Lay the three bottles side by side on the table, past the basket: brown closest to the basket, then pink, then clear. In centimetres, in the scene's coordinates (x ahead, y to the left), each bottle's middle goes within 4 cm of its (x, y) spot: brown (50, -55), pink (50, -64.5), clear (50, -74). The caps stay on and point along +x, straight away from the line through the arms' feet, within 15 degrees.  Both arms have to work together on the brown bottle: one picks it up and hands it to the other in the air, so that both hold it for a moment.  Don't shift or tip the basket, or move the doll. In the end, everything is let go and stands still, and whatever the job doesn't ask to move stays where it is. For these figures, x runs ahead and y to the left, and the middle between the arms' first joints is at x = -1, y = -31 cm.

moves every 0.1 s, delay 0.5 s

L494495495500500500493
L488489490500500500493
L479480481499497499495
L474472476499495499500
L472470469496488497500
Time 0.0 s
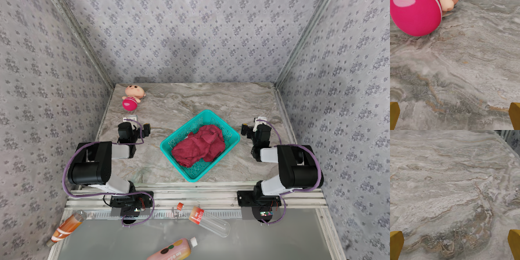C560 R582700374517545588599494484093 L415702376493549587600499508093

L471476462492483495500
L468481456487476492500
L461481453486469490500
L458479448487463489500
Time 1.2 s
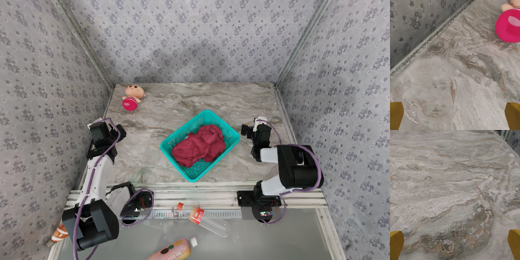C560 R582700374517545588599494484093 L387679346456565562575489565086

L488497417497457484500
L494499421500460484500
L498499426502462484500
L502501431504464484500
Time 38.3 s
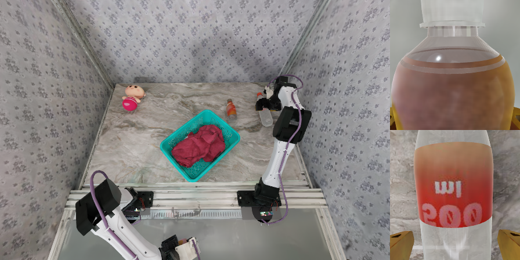C560 R604700404498597525600502499075 L481698226514599509543502410063

R500489496 L502486498496501497490
R501488498 L503486497496501497490
R501488499 L503487498496500497490
R501488500 L503490497497500498490
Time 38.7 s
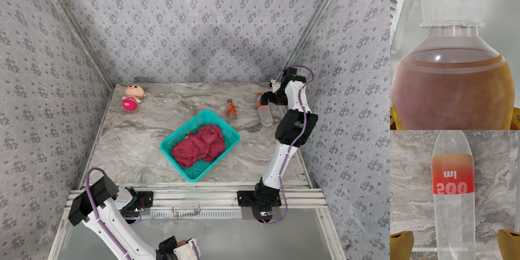C560 R604689402498596529600502500075 L480691228512599511543505410063

R501489500 L502494498
R500490501 L501498498
R500494501
R500498501
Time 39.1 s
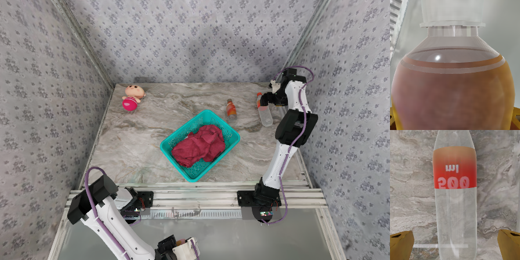C560 R604689401498596527600502500075 L480689228513599510543503410063

hold
R500503500
R500503500
R500503500
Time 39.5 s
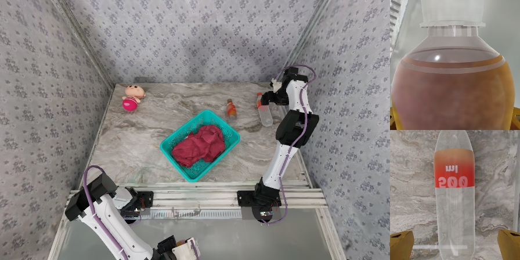C560 R604686401498596529600501500075 L480687227514599508543501410063

R500503500
R500503500
R500503500
R500503500
R500502500
R500502500 L500493501
R500502500 L501484502
R500502500 L505471513496496500490
R500502500 L507463525494493500490
R500502500 L512464546487485499490
R500502500 L514465559482479497490
R500502500 L515474566477476495490
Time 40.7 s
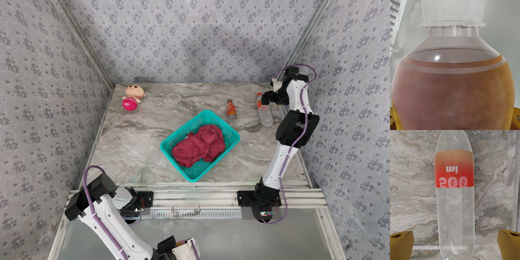C560 R604686401498596529600501501075 L480685227515599507542500409063

R500502500 L513485566475476495490
R499495499500500500519 L515495561474478493490
R497488499500500500519 L521496556472480489490
R486476496502502502510 L526495555473482483490
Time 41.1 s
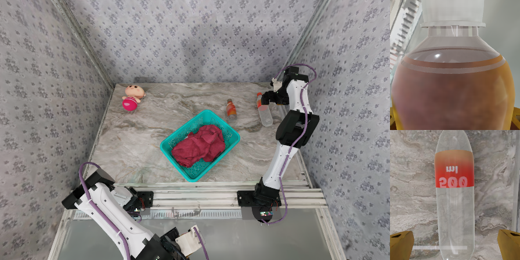C560 R604686401498596529600501501075 L487673238518598497556488418063

R475467494504503503500 L529492556474483478490
R463467489509507510500 L531489559476485473490
R452462487516510515500 L533486563478485470490
R445463486521512523500 L533484568481486466490
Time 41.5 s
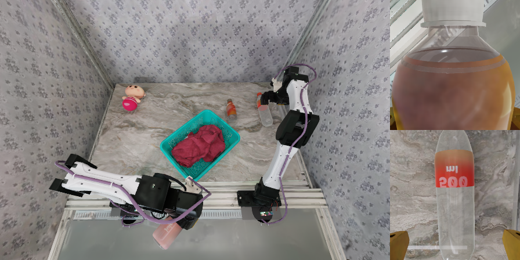C560 R604685400498596529600502501092 L489668265526595483579469447063

R443464495526514528500 L534483572484486465490
R439467501527514534500 L533485576488487464490
R434469503527512538500 L532485579491488464490
R430468504524508542500 L528483578496489464490
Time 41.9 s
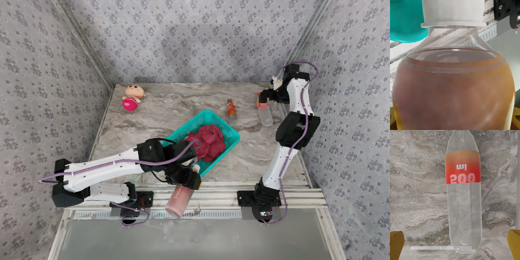C560 R597679396494595532600508496092 L494667289548583472582446482063

R429464503523504544500 L525481578499489465490
R428461502519500546500 L522480574503491467490
R427461497516496547500 L519480572505492469490
R426459494512491546500 L515480571508492472490
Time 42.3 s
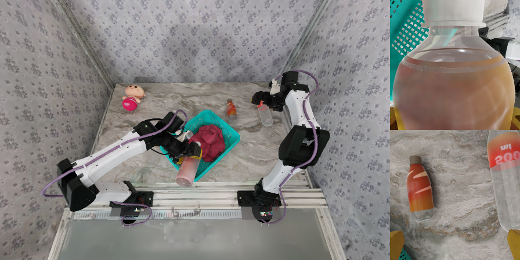C560 R580672388475582551592536486092 L500664314575562476565424508063

R427459491509487545500 L511480570511492473490
R429457489506482542500 L508479574514492475490
R432458486504480539500 L505478577517492476490
R438460484502478534500 L503476578518493480490
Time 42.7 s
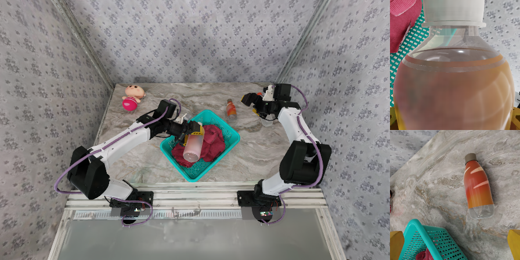C560 R560669385448559562569572489092 L504662339591539489541411519063

R443469484499478529500 L501469576520494482490
R450478485497480522500 L499467563519497486490
R455483484496483517500 L497472552515499490490
R464486485498489511500 L497482537511501493490
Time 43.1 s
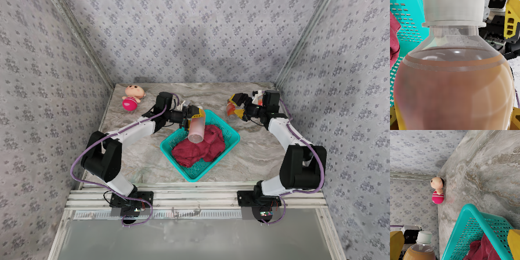C560 R541663382425535556539592495092 L506662359597524501523404518063

R471489488500493507500 L498490528507502495490
R482494493500496505500 L499497516505503497490
R490498497501499503500 L499500508504503497490
R495501500 L499501503503502498490
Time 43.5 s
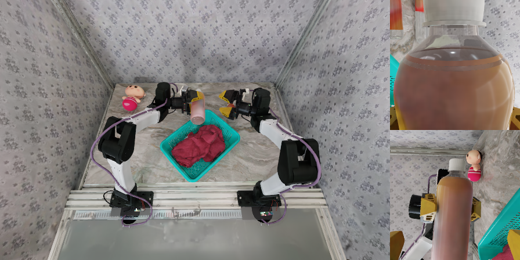C560 R523655378408512537512599497092 L506657385599510513509401507063

R496503500 L499503502502502498490
R496503500 L499503503502501498490
R496504500 L499503503503501498490
R497504500 L499502503503501498490
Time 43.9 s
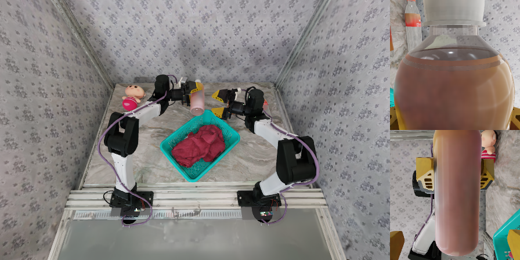C560 R516651375405507531507600497092 L506653392599507513506400503063

R499504501 L499499503503501498490
R500502502 L499497501503501498490
L500495500503500499490
L500496500
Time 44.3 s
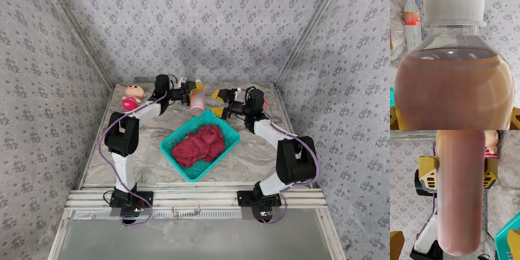C560 R516651374405506531506600498092 L506654392599507511506400504063

L500498500
hold
hold
hold
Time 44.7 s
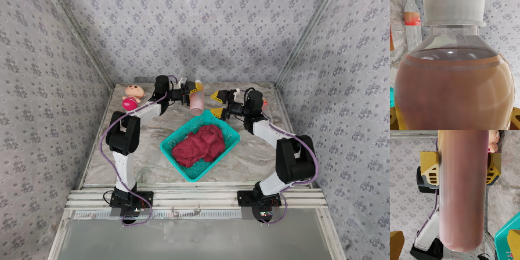C560 R515652374405506531505600498092 L506655392599505511505400502063

R495502501
R489504503
R478505506
R471504510499499500500
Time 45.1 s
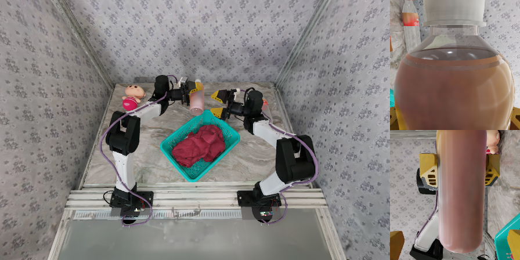C560 R515652374405506531505600498092 L506654392599505511505400501063

R466499514
R464492517503501501500
R468489517504502501500
R472488516504503502500
R480489515504503501494
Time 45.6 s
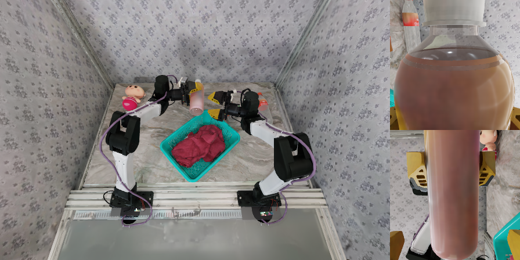C560 R509656375405508529506600495092 L506654392599505511505400501063

R484489513503502501494
R491488510503502501500
R496490507502501501500
R499491505
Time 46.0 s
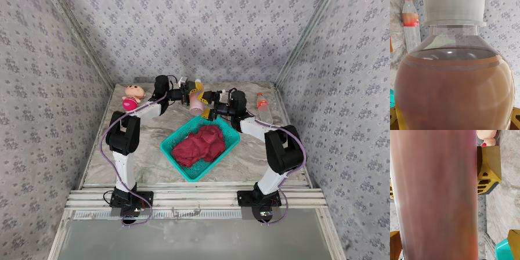C560 R498658378404508528507600494092 L505654392599505511505400501063

R499491505
R499491505
R499491505
R499492503
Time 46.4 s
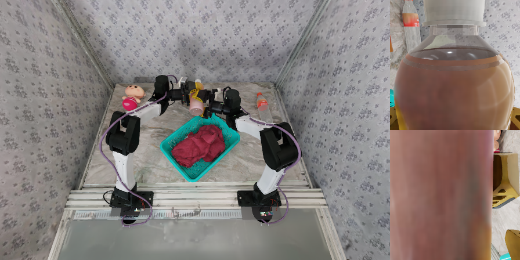C560 R494657380405508530507600495088 L505655392599505511505400501063

R500495502
hold
L500498499
L500498499
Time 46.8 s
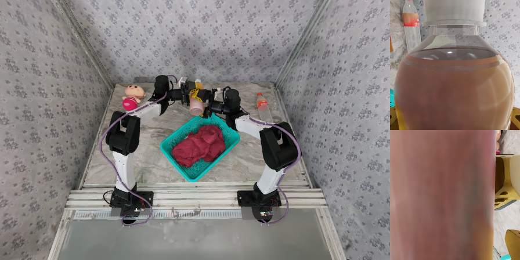C560 R494656381405507530506600496088 L505655392599505511505400501063

hold
hold
R501501500500500500460
R500501500500500500460
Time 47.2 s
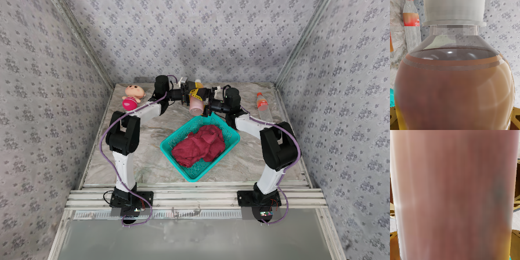C560 R494655381405506530506600497088 L505655392599505511505400501063

R500501500500500500460
R500500500500500500460
R500500500500500500460
R500500500500500500460
hold
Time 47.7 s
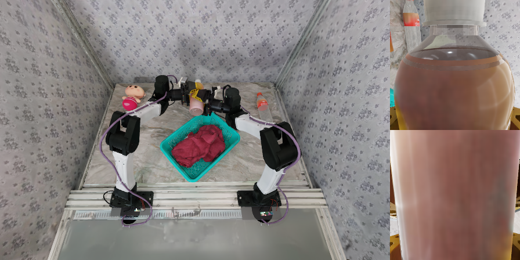C560 R494655381405507530506600497063 L505655392599505511505400501063

hold
L500499500501500500523
L500499500501500500523
L500499500501500500520
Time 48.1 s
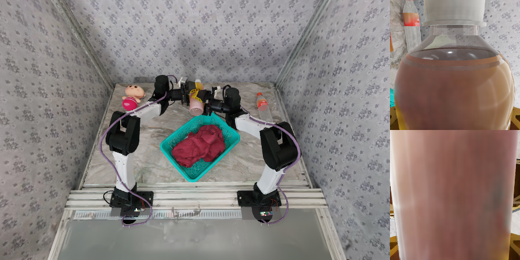C560 R494655381405507530506600497062 L505655392599505511505400501063

hold
L500503501
L500504501
R508500498 L492503499499500500509
R516500496 L484503497499500500509
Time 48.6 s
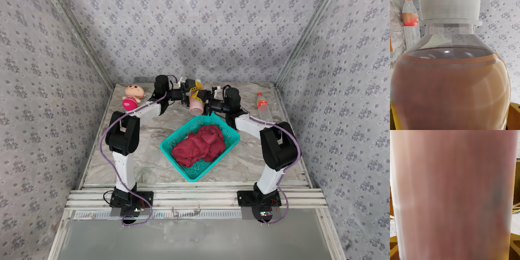C560 R494655381405507530506600497062 L505654392599505511505400501084

R531501497501502498490 L468502489499498500505
R546503497502504497490 L454501482499497500500
R555502500505508490490 L444497466499494500500
R557497501509511484490 L442493455500491500500
R556497505511512476490 L449493446500490500500
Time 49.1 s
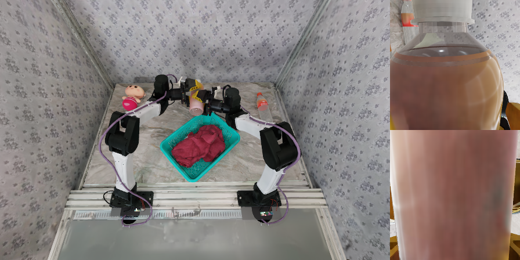C560 R494655381405507531506600497062 L505654392599505511505400501093

R557504509510514471490 L457492447501490499500
R559510514508514466490 L467497457501491499500
R562512515506513463490 L473502466499491500500
R564512513504510460490 L480505478497493500500
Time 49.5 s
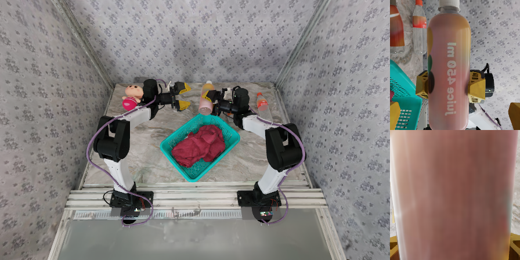C560 R510659386410514541512599493062 L488655384598508521506400507093

R566512511502507458490 L484507484496495500500
R567516508497503456490 L490511493495497500500
R568524507492500455490 L494515498494498500500
R569536504486496454490 L497515501493499500500
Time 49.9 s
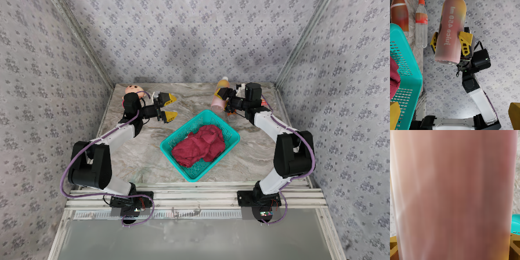C560 R528661392425535556539592495062 L475650366595506529505400505093

R570541499482493455490 L497514502494499500500
R565549493478489456490 L497513502494499500500
R560555489475486457490 L497513502494499500500
R547566484472483461490 L498512502494499500500
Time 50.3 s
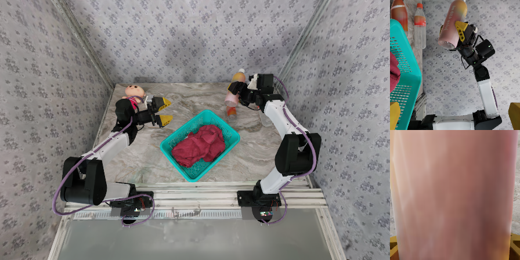C560 R548659400449557564570571493062 L472649362594505533505400503093

R537573482470481464490 L499509502495499500500
R527575480475484473490 L500507502496500500500
R520571481482487482490 L500506502
R512559483489491489490 L500505502
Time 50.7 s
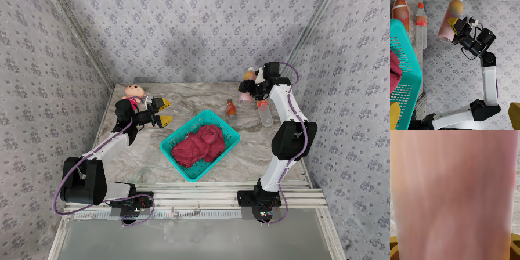C560 R568670406476582552593535489062 L472650362594506533505400504093

R506552490494494494490 L500502501
R504543497498496496490
R502538500499496498490
R501525499500497499490
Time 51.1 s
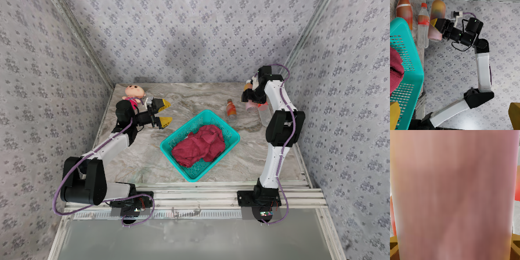C560 R577692404495596529600506497062 L471651362594507533505400507093

R500516498500497499490
R500510496
R500508495498498499490
R500508493497498499490
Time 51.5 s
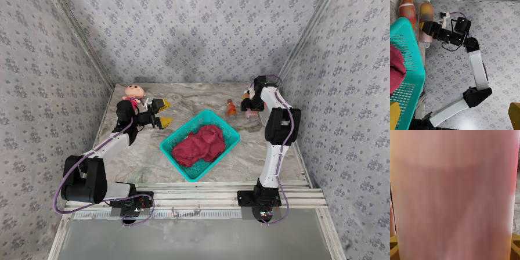C560 R579705402498597524600502500062 L471652362594507533505400509093

R500508493497498499490
R500508493497498499490
R500506494497498500490
R500503497
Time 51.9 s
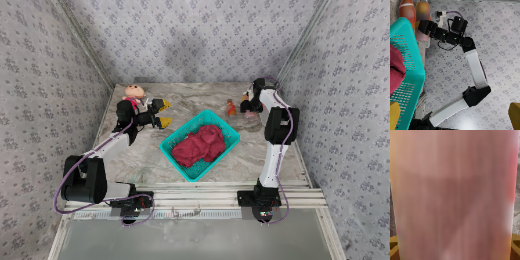C560 R579707403498596526600501501062 L471652362594507533505400509093

R499502498
R499502498
R500502498
R500501498
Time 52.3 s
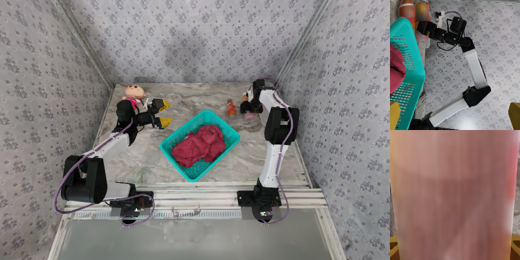C560 R579709402499597525600501502062 L471652362594507533505400509093

hold
R499499498
hold
R499499499500501500519
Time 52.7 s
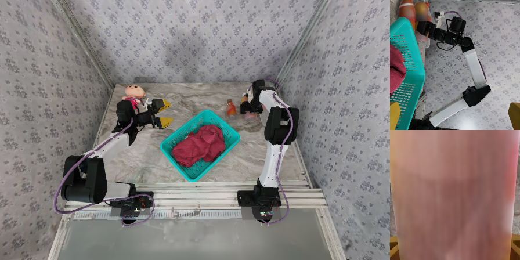C560 R579709402499597524600501503062 L471652362594507533505400509093

R499499500500501500519
R499499500500501500517
hold
hold
hold
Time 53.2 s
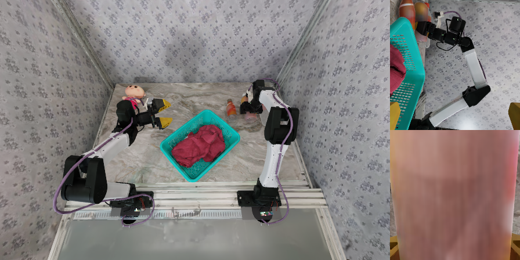C560 R579709402499597524600501503063 L471652362594507533505400509093

R500492499
R500484498
R500468495
R500452494
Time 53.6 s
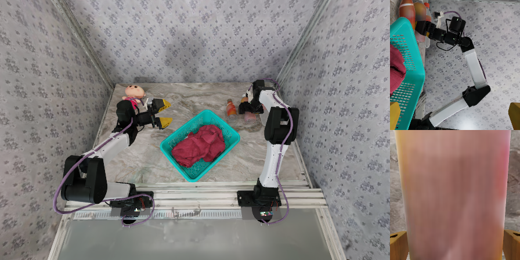C560 R579710402499597524600501503079 L471652362594507533505400509093

R501433488507500500500
R501417481511500500500
R501411474515500500505
R500418469515500501505
R501440468512500501512
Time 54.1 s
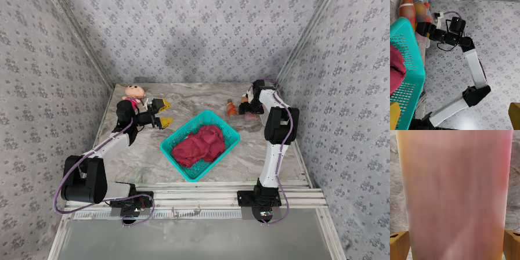C560 R579708400498598520600501503079 L471652362594507533505400509093

R503457471509500501510
R503471478506500501505
R502475483505500501500
R501480489504499501500
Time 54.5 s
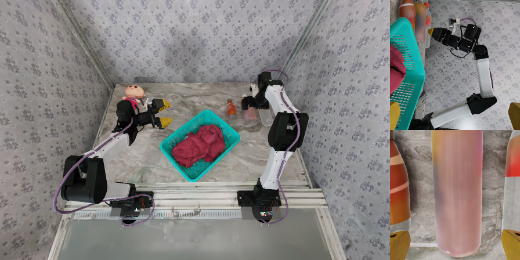C560 R578688395499595530600500503082 L471652362594507533505400509093

R500484492504499501500
R500486494504499501500
R501487495504499501500
R501486496504499501500
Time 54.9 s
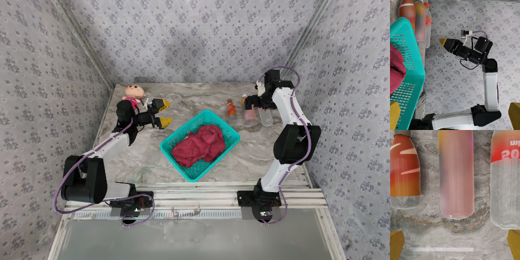C560 R579676387500593536600499502092 L471652362594507533505400509093

R501485497504499501500
R500487498504499501500
R499491499503499501500
R499497500
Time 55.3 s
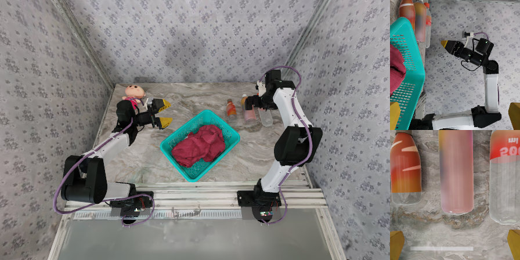C560 R579675386500594535600499502092 L471652362594507533505400509093

hold
R500503501
R500502501
R500501501
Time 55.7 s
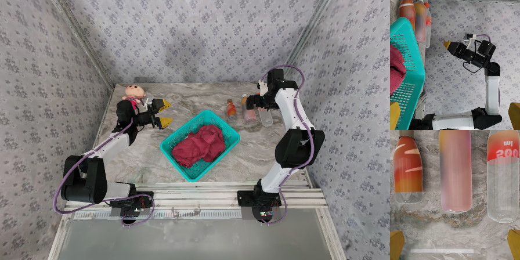C560 R579671385499592539600500502092 L471652362594507533505400509093

R500501502
R500501502
R500500502
hold
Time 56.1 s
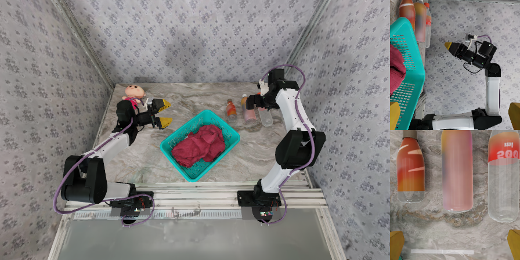C560 R579671384498592539600501503092 L471652362594507533505400509093

R500501502
hold
hold
hold
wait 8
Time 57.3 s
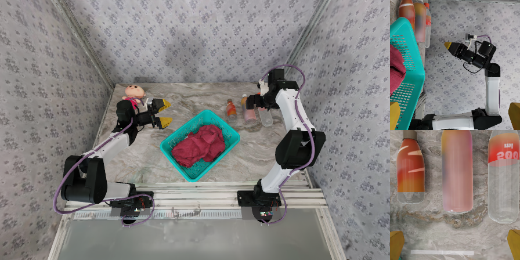C560 R579671385498592539600500503092 L471652362594507533505400509093

done
